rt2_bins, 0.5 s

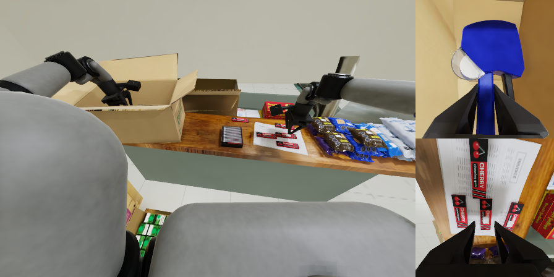R 487 -299 47, 0 -1 -100, 98 -18 0, 38. L 548 400 110, 3 -25 -97, -100 -7 -2, 29. Base. Camera 65 59 431, 69 0 -72, 0 -100 -1

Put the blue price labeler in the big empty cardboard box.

0 128 128 128 128 128 128 147 127 128 111 133 133 129 255 128 128 128
